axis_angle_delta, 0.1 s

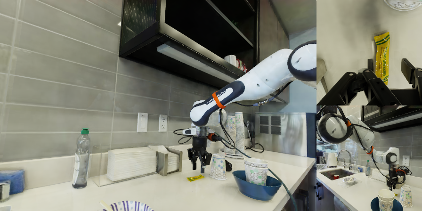R 697 -159 46, -1 1 -100, -99 11 1, 44. Camera 235 532 289, 76 -65 8, -65 -75 7

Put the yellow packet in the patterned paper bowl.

position: 0.3 -0.2 -1.0; rotation: -0.02 -0.01 1.00 1.6; gripper: 4.4
